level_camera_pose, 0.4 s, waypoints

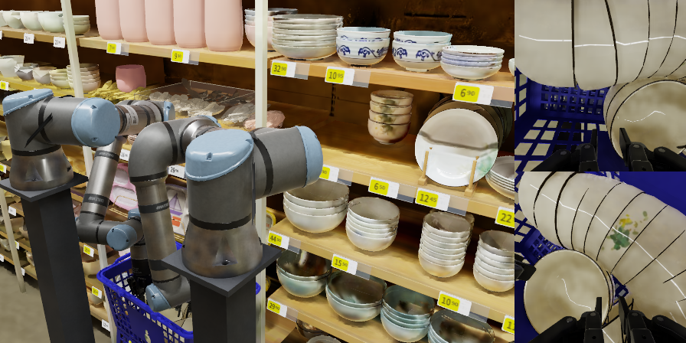R -240 996 1229, -23 95 20, 97 22 5, 22. L -370 996 1271, 3 97 -24, 87 -15 -48, 29. Camera 485, 0 38 93, 100 0 0
R440749557477595520597522505022 L408749568503597476587485452029

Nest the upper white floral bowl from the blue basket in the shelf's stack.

R438756558477595519597522505022 L409756566503597476587485452029
